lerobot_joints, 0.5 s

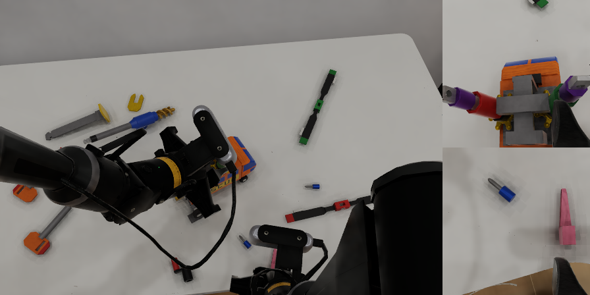R joints 76 131 -41 96 -29 -6, 153 -81 56, 42 -10 -90, -27 -96 -2, 27. L joints -40 119 -47 17 -27 16, 322 -2 155, 44 -57 -69, -89 -39 -25, 22. Camera 19 24 718, 51 -6 -86, -11 -99 0
{"right_j1.pos": 75.8, "right_j2.pos": 130.5, "right_j3.pos": -40.7, "right_j4.pos": 96.2, "right_j5.pos": -29.0, "right_j6.pos": -5.8, "right_grip.pos": 27, "left_j1.pos": -40.0, "left_j2.pos": 119.3, "left_j3.pos": -47.2, "left_j4.pos": 16.6, "left_j5.pos": -26.9, "left_j6.pos": 15.9, "left_grip.pos": 22}

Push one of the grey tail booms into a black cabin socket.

{"right_j1.pos": 75.8, "right_j2.pos": 130.5, "right_j3.pos": -40.7, "right_j4.pos": 96.2, "right_j5.pos": -29.0, "right_j6.pos": -5.8, "right_grip.pos": 26, "left_j1.pos": -39.3, "left_j2.pos": 113.9, "left_j3.pos": -43.0, "left_j4.pos": 17.9, "left_j5.pos": -27.7, "left_j6.pos": 15.3, "left_grip.pos": 21}
